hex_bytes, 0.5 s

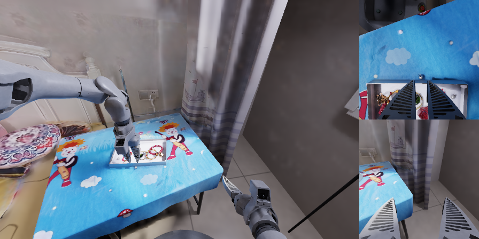R 253 565 342, 12 47 88, 99 0 -13, 119. L -232 599 476, 0 100 0, -100 0 -5, 29. Base. Camera 670, 0 59 81, 100 0 0

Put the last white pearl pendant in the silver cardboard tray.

80080080080080080001A84D8019528118037DBBF7800800800
